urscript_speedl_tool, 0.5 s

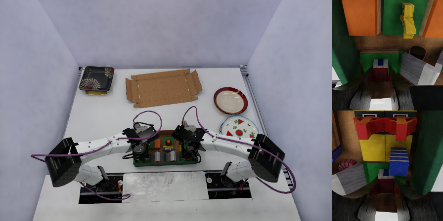R 110 919 280, -8 98 20, 100 7 5, 22. L -109 915 273, 5 98 20, 100 -6 5, 22. Camera 953, 0 86 51, 100 -1 0

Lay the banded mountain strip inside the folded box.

speedl(in_tool([-0.001, 0.004, -0.006, 0.00, -0.01, 0.00]), a=5) # right
rq_move(159) # right
speedl(in_tool([0.002, -0.005, -0.005, 0.01, 0.00, -0.02]), a=5) # left
rq_move(158) # left
